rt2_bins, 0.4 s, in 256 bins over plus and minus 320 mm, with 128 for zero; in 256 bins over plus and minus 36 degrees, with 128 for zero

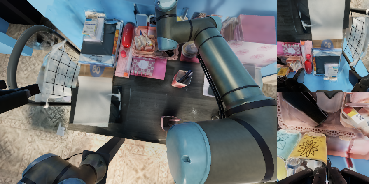R 868 20 110, 46 0 -89, -10 99 -5, 3. L 380 361 439, 49 0 -87, 0 100 0, 88. Camera 364 45 688, 15 9 -98, 13 -99 -7

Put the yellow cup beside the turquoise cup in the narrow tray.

0 129 128 127 127 133 126 255 128 128 128 128 128 128 0
